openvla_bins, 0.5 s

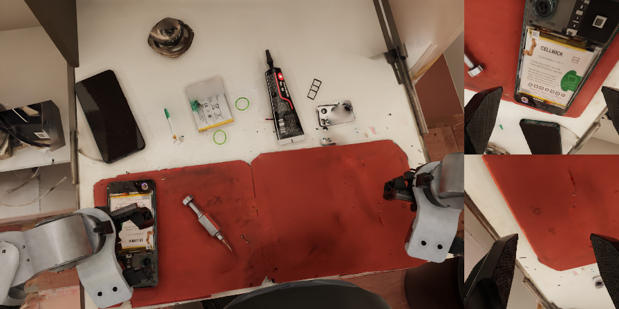R 257 62 645, -2 20 98, -98 -21 3, 56. L -158 109 634, 14 7 99, -93 35 10, 82. Camera 688, 0 -31 -95

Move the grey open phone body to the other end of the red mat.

141 141 130 126 114 97 177 131 130 133 130 115 155 255
